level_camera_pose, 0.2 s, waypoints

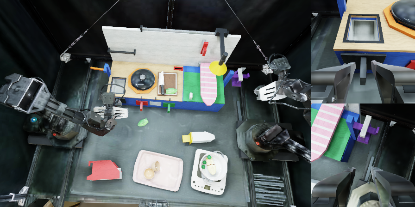R 432 715 353, -14 86 49, 97 1 26, 25. L -186 891 369, 5 58 82, 100 -1 -6, 25. Camera 990, 1 93 38, 100 -1 0
R608679338486586549597501526025 L453723342505558582600499494025

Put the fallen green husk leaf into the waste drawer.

R608679338486586549597501526026 L453719333506557582600500492026
